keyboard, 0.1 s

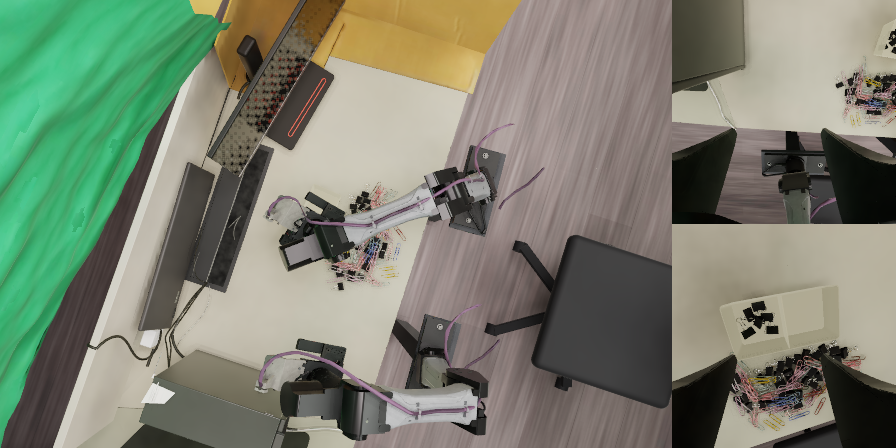R -46 1340 80, -33 87 37, 53 -15 84, 86. L -38 1151 -231, -44 89 11, 25 0 97, 87. Camera 1461, 0 100 6, 100 0 0

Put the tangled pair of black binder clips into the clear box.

esc
